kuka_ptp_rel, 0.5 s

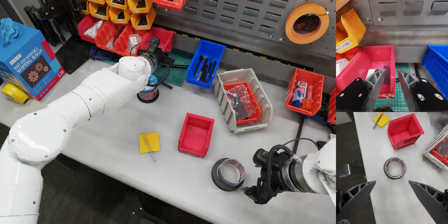R joints -118 38 118 -100 65 36 59, 415 -218 143, 11 30 -95, 94 -33 0, 82. L joints -9 -70 38 -44 -126 8 12, 825 198 133, 90 -6 -44, -7 -100 -1, 26. Camera 193 -34 772, 48 16 -86, 32 -95 0

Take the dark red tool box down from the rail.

R: PTP_REL {A1 0.48, A2 0.09, A3 -0.46, A4 1.08, A5 -0.62, A6 -0.68, A7 1.43}
R: GRIP(83.0)
L: PTP_REL {A1 -0.13, A2 0.14, A3 0.04, A4 -0.24, A5 -0.05, A6 -0.03, A7 0.11}
L: GRIP(22.5)
